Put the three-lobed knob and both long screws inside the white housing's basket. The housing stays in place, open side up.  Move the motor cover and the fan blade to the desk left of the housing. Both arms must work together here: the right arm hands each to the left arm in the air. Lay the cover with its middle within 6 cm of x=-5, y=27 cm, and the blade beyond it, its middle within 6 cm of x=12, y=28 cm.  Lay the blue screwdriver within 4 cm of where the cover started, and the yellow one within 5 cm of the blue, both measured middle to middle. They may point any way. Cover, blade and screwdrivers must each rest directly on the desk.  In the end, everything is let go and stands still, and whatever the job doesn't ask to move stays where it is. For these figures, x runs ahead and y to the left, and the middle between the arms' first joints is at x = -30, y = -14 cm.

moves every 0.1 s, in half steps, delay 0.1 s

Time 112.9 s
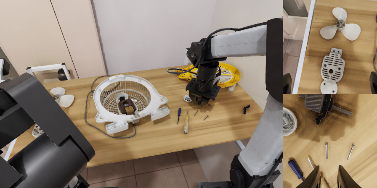C542 R555625365506600505581498441023 L407589345481575563596500529097

R498496500
R505492510498502508500
R511488519495504516500
R510504537497504520500
R509522555499504520500
R502546528495502514500
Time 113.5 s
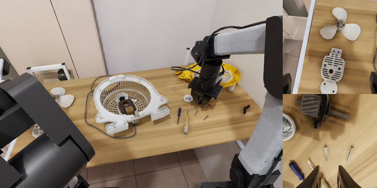C542 R556626366501600501578500438023 L407589345481575563596500529097

R500558504493500510500
R495548492496498502500
R493546486494498496500
R496532494496498496500
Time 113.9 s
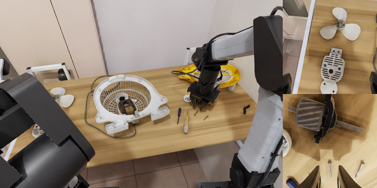C542 R556634368498600500578501437023 L407589345481575563596500529097

R498522496
R504514496498500498495
R504512498498500498495
R504510498498500498492
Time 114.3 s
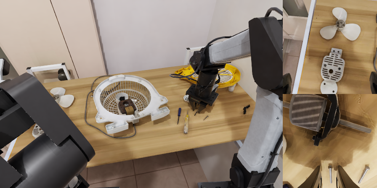C542 R555636367499600500578501438019 L407589345481575563596500529097

R504508498498500498492
R502508500498500498494
R502508498498500498495
R502508498498500498495
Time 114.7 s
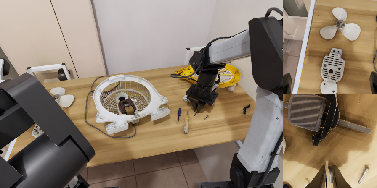C542 R555636367499600500578500438006 L407589345481575563596500529097

R502508498498500498495
R504508498
R504508498
R502508498
R502508498498500498506
R504508500
R502508500
R502508498
R502508498
R502508500
R502508498
R504508498
R502508498
R502508500
R502508498
R502508498
R502508498
R502476508502500500500
R501446516508500500500
R499406518510500501500
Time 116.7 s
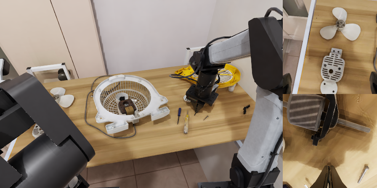C542 R556636366500600498578499438004 L407589345481575563596500529097

R496370526516500501500
R472344534524492501500
R446338539526486502500
R403374546522474497500
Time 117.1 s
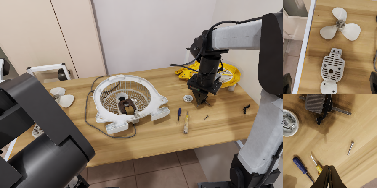C542 R553620366501600497580498440004 L407589345481575563596500529097

R374408554520468495500
R356442555518464493500
R354468553516464493500
R356476553519460491500
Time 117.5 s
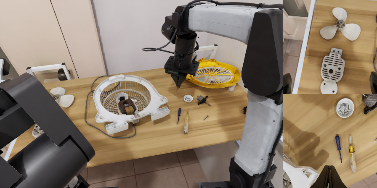C542 R528606374502600508592501461004 L407589345481575563596500529097

R356472555523456491500
R367476552522458493500
R379478547520460493500
R415508539514470493500
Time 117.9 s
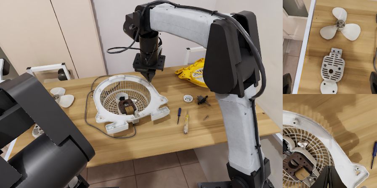C542 R505604381503599517598501480004 L407589345481575563596500529097

R440534534512478495500
R473540522512488499500
R491530515514494503500
R506542502506500500500
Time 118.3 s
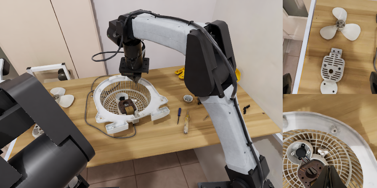C542 R495611385502597523600501490004 L407589345481575563596500529097

R506536500506504502500
R504542502504504502500
R506558498500502498500
R506540498
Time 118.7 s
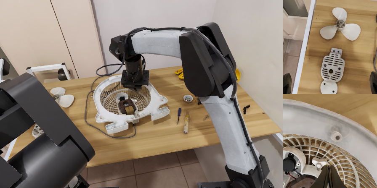C542 R495624385503597523599500489004 L407589345481575563596500529097

R506528498
R504516500
R502510502
R502504502
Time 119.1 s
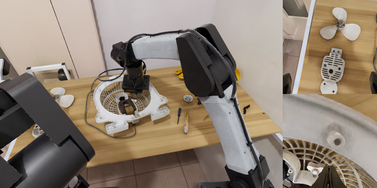C542 R496628385503597523599499489004 L407589345481575563596500529097

R502504502
R502504502
R502504502
R502504502
R502504502
R502504500
R502504500
R502504500
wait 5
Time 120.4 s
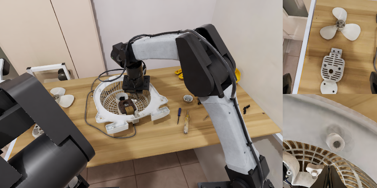C542 R496629385504597523599499489004 L407589345481575563596500529097

hold
R500500500500500500514
R500500500500500500511
R500500500500500500506
hold
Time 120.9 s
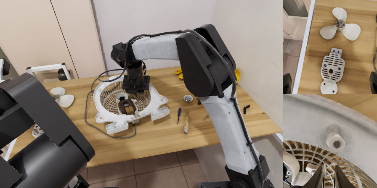C542 R496629385504597523599499489015 L407589345481575563596500529097

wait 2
R498460504504500504500
R496422506508500506500
R496384506507500508500
R489348513513500511500
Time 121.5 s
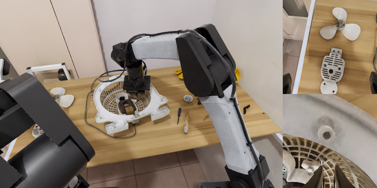C542 R497627383506598520599496489015 L407589345481575563596500529097

R500352526511504511500
R518370533507508508500
R536394508505514512500
R553420483499520516500
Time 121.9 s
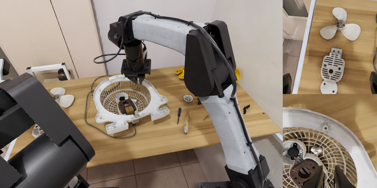C542 R498609385506598521599497488015 L407589345481575563596500529097

R585448459497530518500
R605450452503540522500
R627456448505550520500
R640470440501554518500
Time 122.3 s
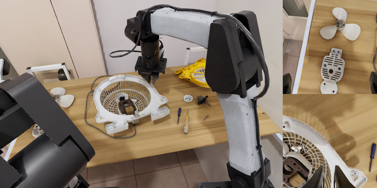C542 R516606378505598517595500469015 L407589345481575563596500529097

R642486435497556516508
R640494434497556516508
R636518436497554516500
R632542440499552514500
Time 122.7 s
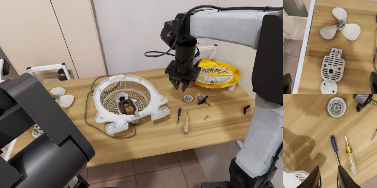C542 R539609369506599511583501444022 L407589345481575563596500529097

R613558447499542512500
R595562452497530510500
R558538468501516510500
R531514482504508508500
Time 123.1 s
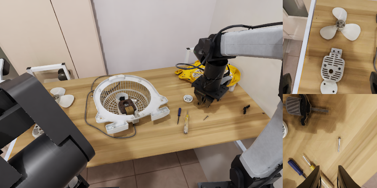C542 R560622360506600506566500425022 L407589345481575563596500529097

R514502495504504502500
R512504499500506498500
R502500498500502498500
R492500500500498498500
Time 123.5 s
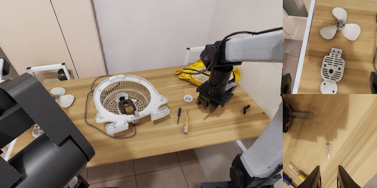C542 R563625358506600504564499423022 L407589345481575563596500529097

R490498499
R492496500
R496494500
R498494500
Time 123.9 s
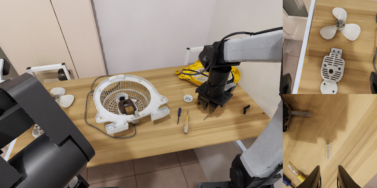C542 R562625358507600504565498424022 L407589345481575563596500529097

R498494500
R498494500
R498494500
R498496500
R498496502
R500496500
R500496500
R500496500
R500496500
R507490516504500508500
R512486533503502514500
R516502537501502518500
R516520539499500520500
R507544514493498516500
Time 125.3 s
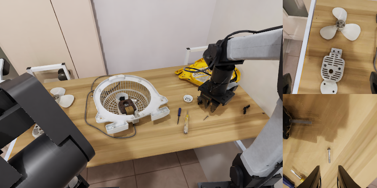C542 R565627360502600502562500422022 L407589345481575563596500529097

R498554498493496512500
R501550490494500506500
R509544487492506500500
R500528496496502500500
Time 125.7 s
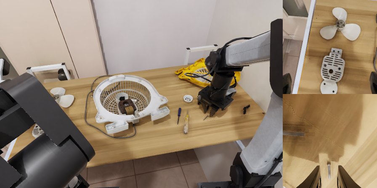C542 R565634360499600500562500422022 L407589345481575563596500529097

R490518499498496500500
R492512498498496500495
R494510498498498500495
R498508498498500500492
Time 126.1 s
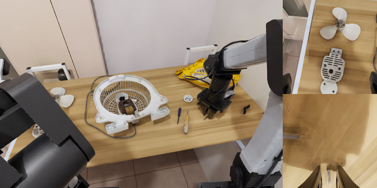C542 R564636360500600500563500422019 L407589345481575563596500529097

R498506500498500500492
R498506500498500500494
R498506500498500500495
R500506500498500500495
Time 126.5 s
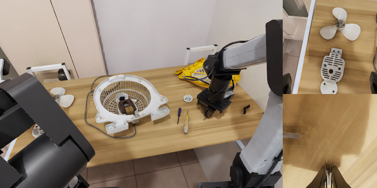C542 R564636360500600500563500422005 L407589345481575563596500529097

R500506500498500500495
R500506500
R500506500
R500506500
R500506500498500500506
R500506500
R500506500
R500506500
R500506500
R500506500
R500506500
R500506500
R500506500
R500506500
R500506500
R500506500
R500506500
R500476508504500500500
R499444516508500500500
R497406518510498501500
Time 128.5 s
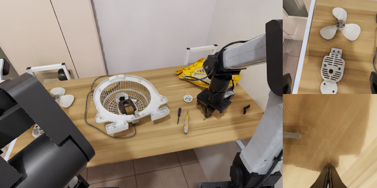C542 R564636359500600498563499422004 L407589345481575563596500529097

R497372524516498501500
R472346534524494499500
R448336539528488498500
R405360548526480494500
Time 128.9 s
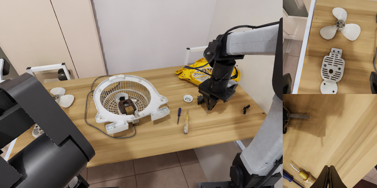C542 R560618360501600498566497425004 L407589345481575563596500529097

R379388553525476489500
R360422558525472487500
R358450557525474486500
R358466553525474484500
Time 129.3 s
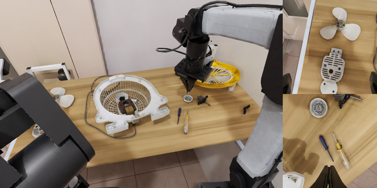C542 R536605369506599510580501440004 L407589345481575563596500529097

R360468556527474484500
R364470556529470484500
R370472556527468484500
R395480548525472487500
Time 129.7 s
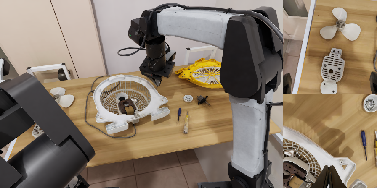C542 R513605376511597521589499455004 L407589345481575563596500529097

R415486543523478489500
R454518529514486493500
R477548523512492495500
R497566512506498498500
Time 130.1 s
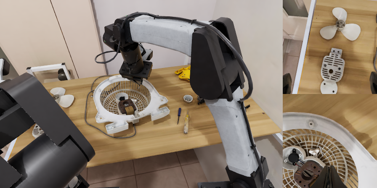C542 R498608381512594531594499465004 L407589345481575563596500529097

R510580499500504496500
R510570497
R510562497
R508548496
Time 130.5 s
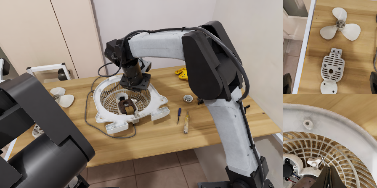C542 R498622382513594532593500464004 L407589345481575563596500529097

R508536498
R506520498
R506510500
R506500500
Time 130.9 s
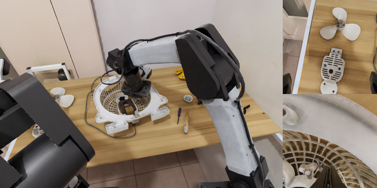C542 R498629382513594531593499464004 L407589345481575563596500529097

R506496500
R506496500
R504494502
R504494502
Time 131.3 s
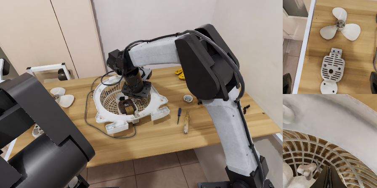C542 R498629382514594531593498464004 L407589345481575563596500529097

R504494502
R504494502
R504494502
R504494502
R504494502
R504494500
R502494500
R502494502
R500492502
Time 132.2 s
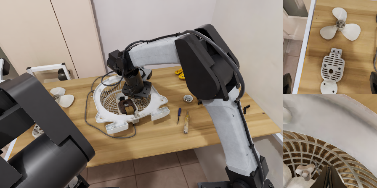C542 R499630381514594531593498464004 L407589345481575563596500529097

R500492502
R500492502502500500514
R500492502502500500511
R500492502502500502506
R500494502
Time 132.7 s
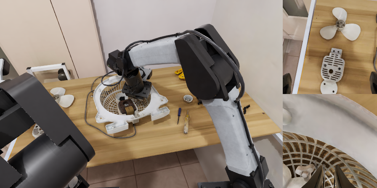C542 R499629382515594532593498464015 L407589345481575563596500529097

R500492500
R500492500
R496452504506500504500
R492412507509500509500
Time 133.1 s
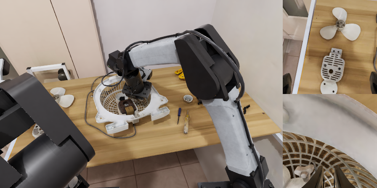C542 R499630381515594531593497464015 L407589345481575563596500529097

R491374509509500511500
R485340515515500515500
R487316513517496515500
R491312509515492513500
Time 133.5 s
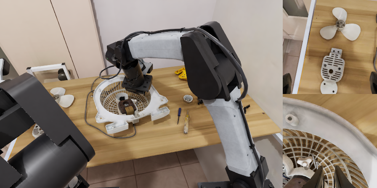C542 R500616380517594529593495464015 L407589345481575563596500529097

R505308490517480513508
R518308473521468511508
R536322438521446511520
R543334414525428514516
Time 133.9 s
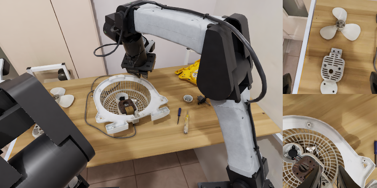C542 R503595378513593534596497471027 L407589345481575563596500529097

R554362399523420509523
R556392399522420503516
R541430422516434499514
R526454443510448497507
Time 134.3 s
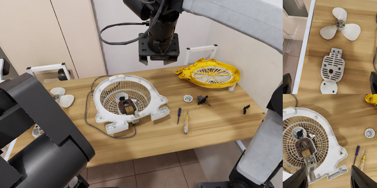C542 R512574364494588548600504505055 L407589345481575563596500529097

R506476468504464498500
R499486480502478500500
R503486490504488498500
R508482495506494498500
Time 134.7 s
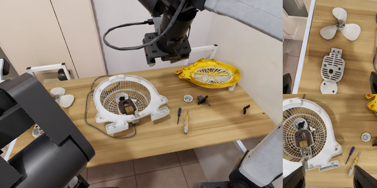C542 R514571360490587548598501520060 L407589345481575563596500529097

R502494500502498498500
R498508504498502498500
R496508504
R496506502
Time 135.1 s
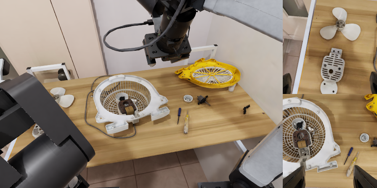C542 R515572360491587548598499520060 L407589345481575563596500529097

hold
R498494498
R498494498
R498494498
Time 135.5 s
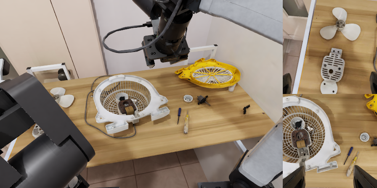C542 R514573361492587548598498520060 L407589345481575563596500529097

R498494498
R498494498
R498494498
R498494498
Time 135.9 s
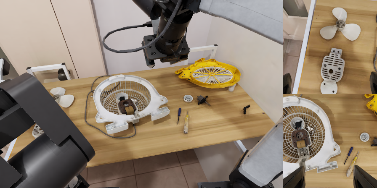C542 R514573361492587548598498520060 L407589345481575563596500529097

R498494498
R498494498
R498494498
R500494498
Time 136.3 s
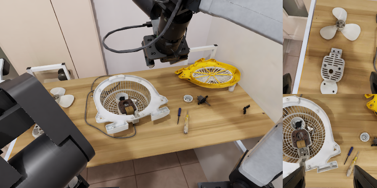C542 R514573361492587548598498520060 L407589345481575563596500529097

R500494498
R500496498
R500496498
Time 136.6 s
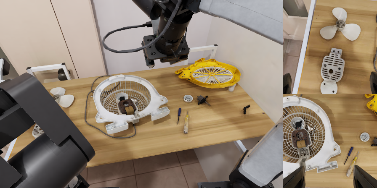C542 R514573361492587548598498520060 L407589345481575563596500529097

R500494498
R500496498
R500496498
R500496498
R500494498
R500496498
done
